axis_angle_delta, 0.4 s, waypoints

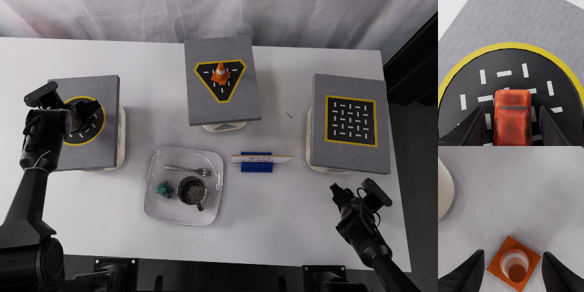R 228 -381 41, 31 -39 -87, -79 -61 -1, 53. L 415 407 176, 40 29 -87, 59 -81 0, 48. Camera 148 3 859, 29 2 -96, 4 -100 -1

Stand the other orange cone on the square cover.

right position: -0.1 0.0 -0.1; rotation: -0.29 0.93 0.24 0.1; gripper: 1.3
left position: 0.0 0.0 0.0; rotation: 0.96 0.15 -0.25 0.1
